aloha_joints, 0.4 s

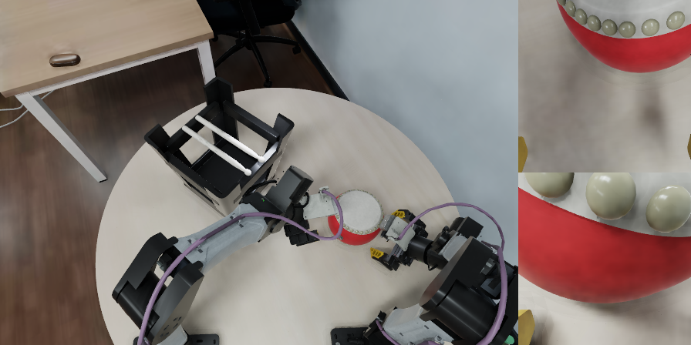R joints -44 92 34 -26 -50 -102, 254 -301 34, 59 50 -63, 78 -57 26, 94. L joints -44 100 66 -20 10 35, 295 -99 101, 29 -52 -80, -96 -19 -22, 94. Camera -34 17 889, 50 0 -87, -4 -100 -2
[-0.771, 1.752, 1.152, -0.351, 0.178, 0.615, 0.99, -0.770, 1.611, 0.600, -0.452, -0.876, -1.777, 0.99]

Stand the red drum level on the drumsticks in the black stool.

[-0.705, 2.013, 1.155, -0.013, 0.519, 0.891, 1.00, -0.770, 1.611, 0.600, -0.452, -0.876, -1.777, 1.00]
